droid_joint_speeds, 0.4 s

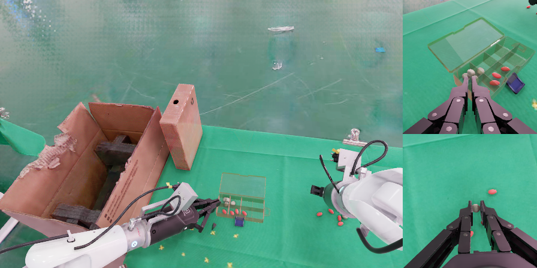R joints 82 -79 -78 52 -145 -57 151, 612 -171 42, 50 -8 -86, -17 -99 -1, 13. L joints -46 64 20 -34 64 45 21, 533 141 40, 64 -57 -52, -66 -75 0, 4. Camera 227 28 725, 62 24 -75, 22 -97 -12

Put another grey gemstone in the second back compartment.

[-0.01, 0.07, -0.02, 0.24, -0.01, -0.02, -0.04, 1.00, 0.00, 0.00, 0.00, 0.00, 0.00, 0.00, 0.00, 0.97]
